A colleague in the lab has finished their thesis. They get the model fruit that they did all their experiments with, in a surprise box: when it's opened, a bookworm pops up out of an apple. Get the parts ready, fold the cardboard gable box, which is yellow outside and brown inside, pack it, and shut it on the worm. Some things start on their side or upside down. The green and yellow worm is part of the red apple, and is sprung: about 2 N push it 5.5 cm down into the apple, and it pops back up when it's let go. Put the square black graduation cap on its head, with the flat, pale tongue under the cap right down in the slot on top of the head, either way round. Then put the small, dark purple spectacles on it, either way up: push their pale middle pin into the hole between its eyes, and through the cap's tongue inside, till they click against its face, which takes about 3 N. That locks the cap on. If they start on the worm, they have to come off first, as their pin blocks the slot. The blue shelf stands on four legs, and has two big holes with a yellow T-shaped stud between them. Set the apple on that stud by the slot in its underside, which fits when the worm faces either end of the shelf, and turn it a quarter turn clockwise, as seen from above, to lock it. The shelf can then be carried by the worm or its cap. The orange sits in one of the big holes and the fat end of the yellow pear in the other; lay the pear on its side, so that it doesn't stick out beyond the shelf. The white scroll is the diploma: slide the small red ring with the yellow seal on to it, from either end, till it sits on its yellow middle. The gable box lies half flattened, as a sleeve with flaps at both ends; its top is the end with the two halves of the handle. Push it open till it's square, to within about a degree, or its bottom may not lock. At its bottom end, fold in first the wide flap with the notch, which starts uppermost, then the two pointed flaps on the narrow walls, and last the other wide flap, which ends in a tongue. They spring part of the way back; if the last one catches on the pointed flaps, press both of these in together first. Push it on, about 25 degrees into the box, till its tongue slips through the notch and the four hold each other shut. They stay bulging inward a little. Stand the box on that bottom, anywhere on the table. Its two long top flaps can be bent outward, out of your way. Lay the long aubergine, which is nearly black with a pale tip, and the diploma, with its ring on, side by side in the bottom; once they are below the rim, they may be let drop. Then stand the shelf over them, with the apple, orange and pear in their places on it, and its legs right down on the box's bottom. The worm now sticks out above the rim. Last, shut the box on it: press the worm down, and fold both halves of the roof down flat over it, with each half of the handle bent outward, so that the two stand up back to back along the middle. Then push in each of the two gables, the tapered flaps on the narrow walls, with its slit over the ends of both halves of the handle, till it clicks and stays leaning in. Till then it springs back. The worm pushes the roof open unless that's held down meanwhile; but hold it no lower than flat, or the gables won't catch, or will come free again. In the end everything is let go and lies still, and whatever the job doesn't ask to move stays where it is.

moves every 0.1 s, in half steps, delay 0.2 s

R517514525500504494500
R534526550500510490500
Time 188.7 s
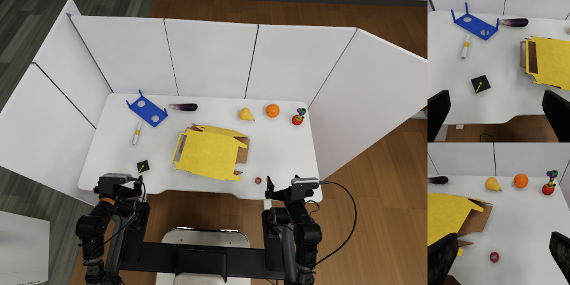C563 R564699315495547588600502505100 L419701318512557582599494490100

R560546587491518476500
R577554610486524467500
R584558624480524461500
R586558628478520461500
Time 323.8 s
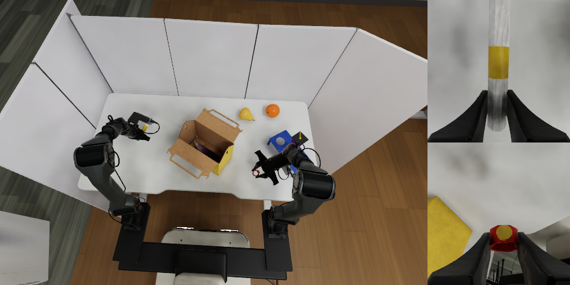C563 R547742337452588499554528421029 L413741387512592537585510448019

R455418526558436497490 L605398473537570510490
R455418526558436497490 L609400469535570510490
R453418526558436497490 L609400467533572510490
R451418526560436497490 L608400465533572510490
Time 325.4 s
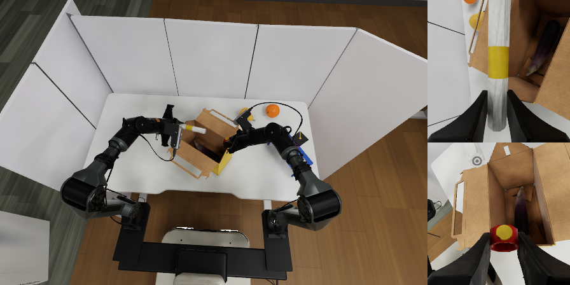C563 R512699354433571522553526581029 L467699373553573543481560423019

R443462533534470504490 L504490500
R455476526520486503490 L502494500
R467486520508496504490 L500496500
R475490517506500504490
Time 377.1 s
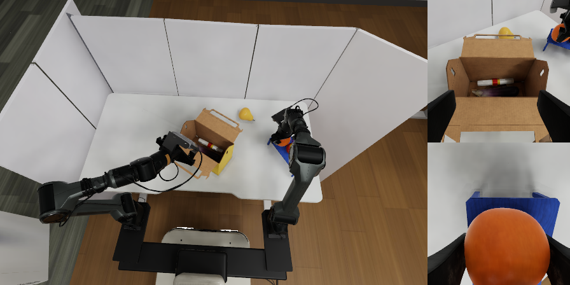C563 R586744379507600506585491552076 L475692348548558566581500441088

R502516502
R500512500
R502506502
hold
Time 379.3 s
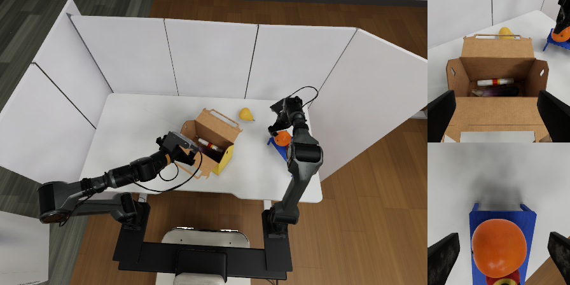C563 R579733390508599512581487557096 L475692348548558566581500441088

R366522629544450500500
R366518631544448500500
R389510611538456500500
R410506590532464500500
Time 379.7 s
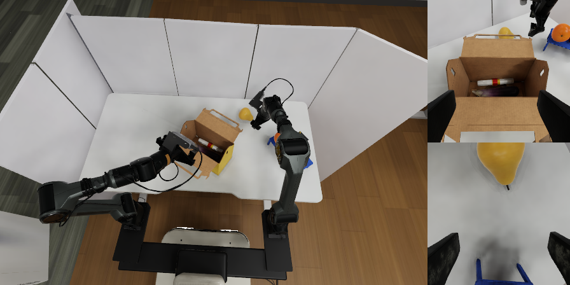C563 R555740411501593536560471574096 L475692348548558566581500441088

R447498555520480503500
R473492529512490503500
R489488513506498502500
R494486508
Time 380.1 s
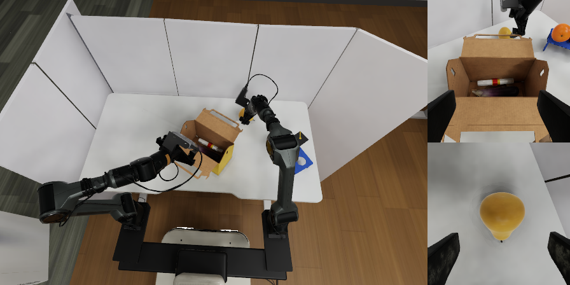C563 R547743419496590544551464578096 L475692348548558566581500441088

R496488508
R496488508
R496490506
R498494504
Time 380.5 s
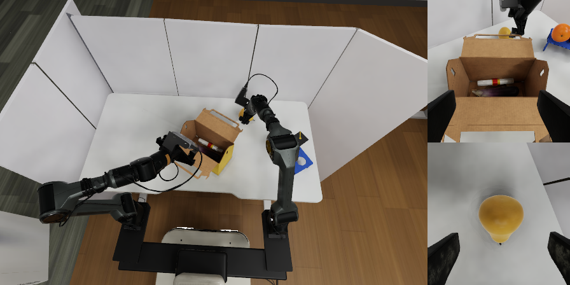C563 R546742420495589545551463578096 L475692348548558566581500441088

R498496502
R498496502
hold
hold
hold
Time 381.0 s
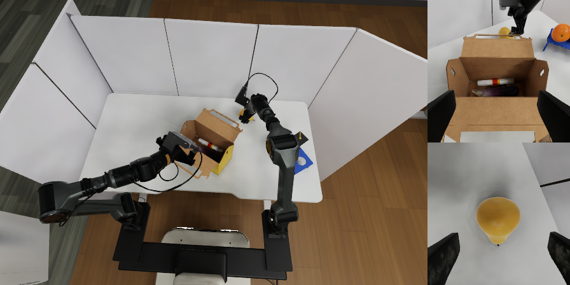C563 R546741420495589546551463577096 L475692348548558566581500441088

hold
R500512504498488510500
R500522510497478518500
R501532516495468524500
R505538518495466526500
R503538514493464526500
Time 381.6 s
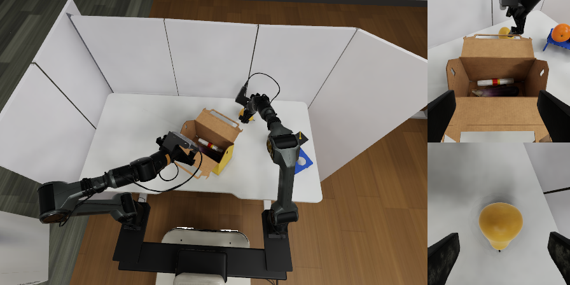C563 R545743422484588544547467582096 L475692348548558566581500441088

R498540508491464526500
R496538504491462528500
R494538502491462528500
R492538502493470522500
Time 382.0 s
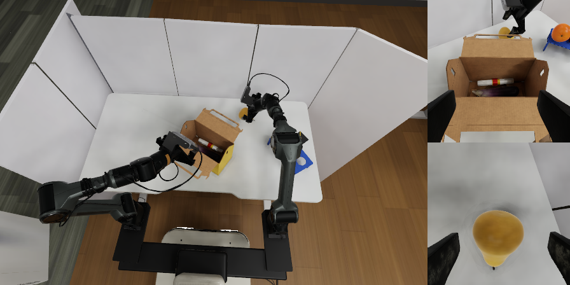C563 R546750426461585537534476591096 L475692348548558566581500441088

R488538503495480516500
R484538501496488508500
R480538501496492504500
R484526497496494504500
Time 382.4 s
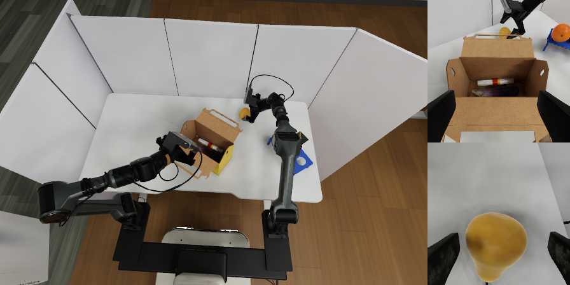C563 R546755428453582533528479594096 L475692348548558566581500441088

R486516495496496504500
R492506492
R494502492
R494502492
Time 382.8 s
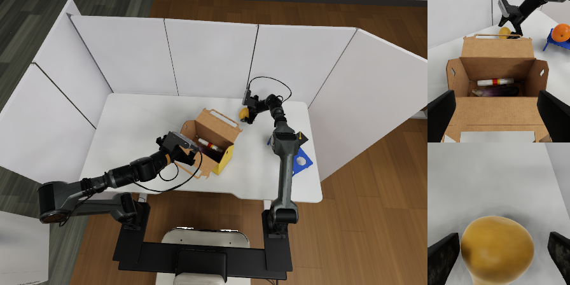C563 R545758429452582532527480594096 L475692348548558566581500441088

R494502492
R496502492
R498504494
R498504496
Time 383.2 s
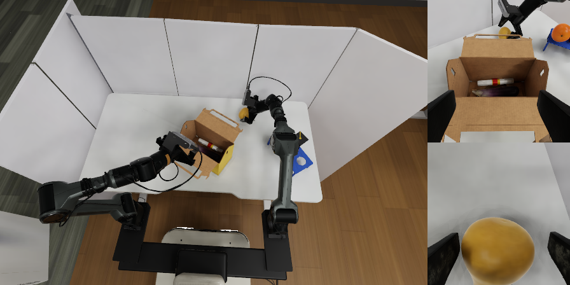C563 R544758428451581531527480594096 L475692348548558566581500441088

hold
hold
hold
R502500500500500500467
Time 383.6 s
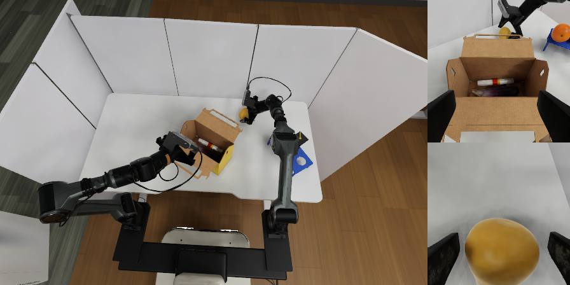C563 R544758428450581530526481595096 L475692348548558566581500441088

R500500500500500500467
R502498500500500500481
R502498500500500500494
R500500500500500500495
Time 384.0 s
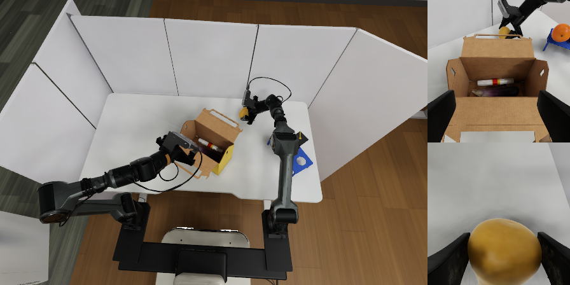C563 R544758428450581530526481595070 L475692348548558566581500441088

R500500500500500500495
R500498500500500500505
R502500500
R500500500
hold
R500478500500500500490
R500456500
R516436463498512502490
R533420430496526506490
R549424394494540510490
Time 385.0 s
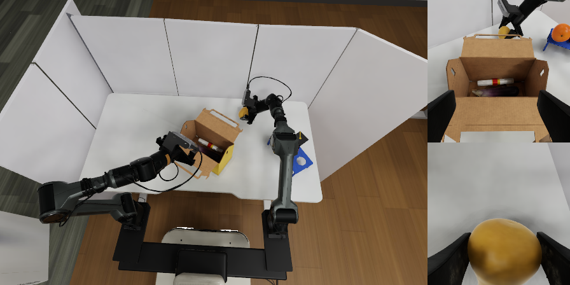C563 R544753423449582528527485595069 L475692348548558566581500441088

R564434381497554512490
R564442369497558512490
R556442363495560512490
R541438362495560514490
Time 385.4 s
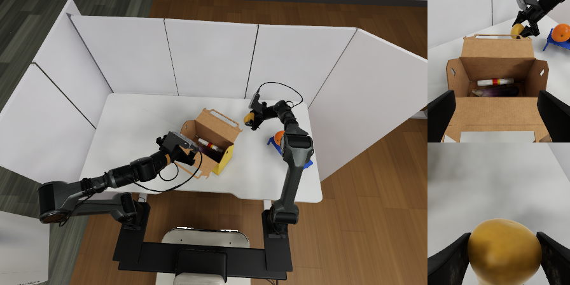C563 R550743404451580535549492587068 L475692348548558566581500441088

R531434360493560514490
R525436359493562514490
R521436357491562514490
R547454362491562514490
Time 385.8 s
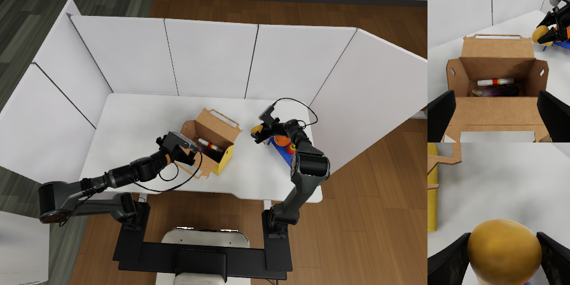C563 R555732380458578546574500568068 L475692348548558566581500441088

R576472364489562515490
R613502383489560513490
R627522398487556515490
R640538419487554515490
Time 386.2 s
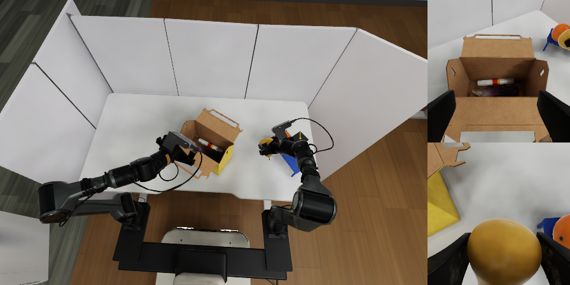C563 R566725359470577556593510536068 L475692348548558566581500441088

R645540433489552515490
R647538467491552514490
R646540495489552517490
R621528524493544514490
